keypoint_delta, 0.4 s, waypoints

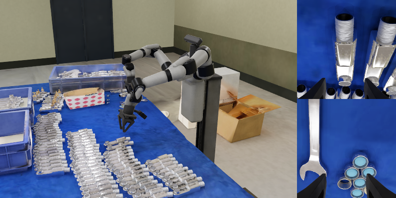R -121 698 2011, -1 100 0, 44 0 -90, 39. L -133 696 1452, -28 95 -13, 45 0 -89, 37. Camera 780, 0 34 94, 100 0 0

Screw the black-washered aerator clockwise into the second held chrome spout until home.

R500500500498500504502500496 L500500502498501504502501496
